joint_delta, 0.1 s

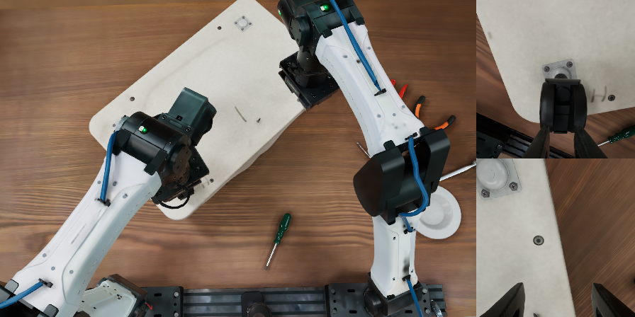R joints 21 126 125 -90 0 78, 391 -103 177, -1 0 -100, -85 -53 1, 45. L joints -31 83 75 -80 -4 -60, 218 136 197, 7 4 -100, 51 -86 0, 17. Camera 33 26 909, 30 0 -95, -2 -100 -1

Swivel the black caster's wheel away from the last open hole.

R500500500500500500501 L504513498502502534499
